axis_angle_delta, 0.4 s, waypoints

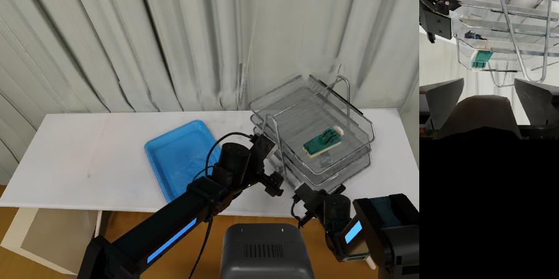R 442 -157 60, 84 22 -50, -49 70 -51, 5. L 412 -22 268, 62 -56 -55, 67 75 0, 66. Camera -6 1 956, 58 17 -80, 10 -99 -14

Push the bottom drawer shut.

right position: -0.1 0.5 -0.1; rotation: 0.68 0.29 0.67 1.6; gripper: 2.4
left position: -0.3 0.0 -0.5; rotation: 0.06 0.95 -0.30 1.2; gripper: 6.7
